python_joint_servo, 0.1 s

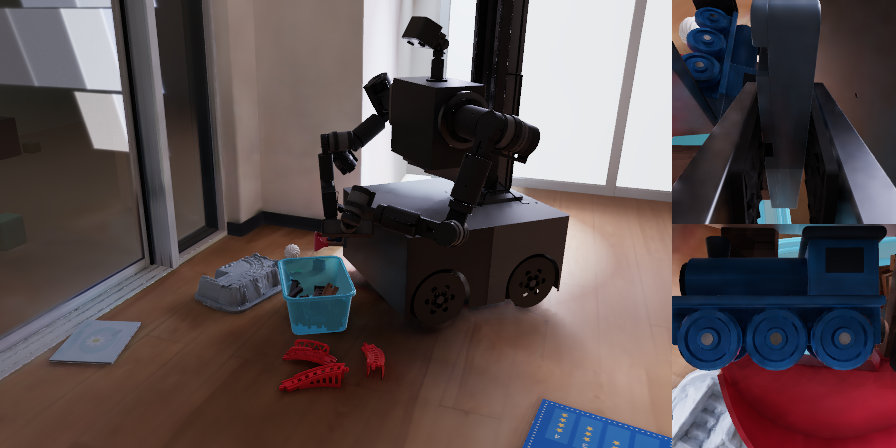R joints 150 -104 20 71 57 -103 92, 327 -79 245, -7 3 -100, 28 96 1, 80. L joints -110 -88 139 -85 -70 67 70, 305 -7 255, -26 -84 -48, -95 31 -3, 11. Camera 944 1683 950, -32 -88 -34, -94 34 0
right.servo_j([2.612, -1.809, 0.346, 1.243, 0.995, -1.790, 1.613])
right.gripper.move(0.080)
left.servo_j([-1.911, -1.540, 2.417, -1.488, -1.230, 1.170, 1.215])
left.gripper.move(0.011)

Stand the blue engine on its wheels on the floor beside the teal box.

right.servo_j([2.604, -1.806, 0.339, 1.250, 0.984, -1.784, 1.616])
right.gripper.move(0.074)
left.gripper.move(0.000)
